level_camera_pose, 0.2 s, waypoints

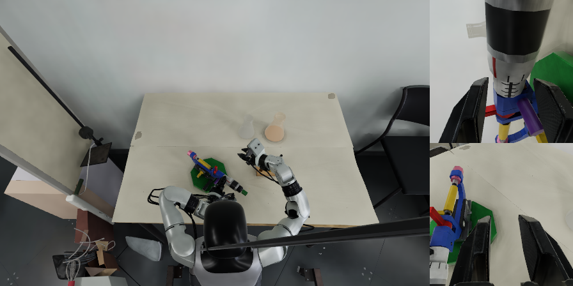R 91 851 485, -71 41 58, 65 5 76, 24. L 12 948 398, 37 31 88, -20 95 -25, 40. Camera 1053, -2 85 53, 100 3 0
R523713371429541558565505576024 L503737350537531588480595475040

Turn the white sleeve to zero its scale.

L504737352537531588480595475041
